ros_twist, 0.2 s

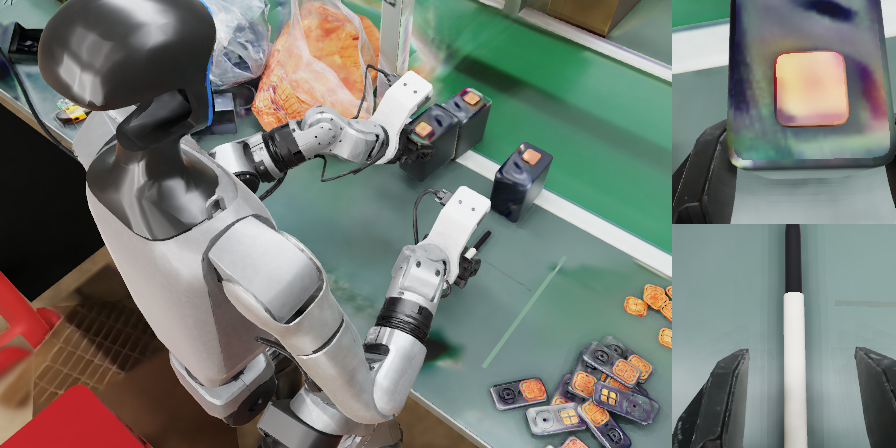R 333 -165 42, 76 5 -65, 8 -100 1, 43. L 424 7 96, 82 -3 -57, -4 -100 0, 56. Camera -194 -421 825, 44 43 -79, 70 -71 0

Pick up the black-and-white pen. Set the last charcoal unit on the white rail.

right_twist: {linear: {x: -0.124, y: -0.013, z: 0.070}, angular: {x: 0.01, y: -0.15, z: 0.03}}
right_gripper: {position: 0.044}
left_twist: {linear: {x: 0.089, y: -0.001, z: -0.014}, angular: {x: 0.00, y: -0.07, z: 0.05}}
left_gripper: {position: 0.042}
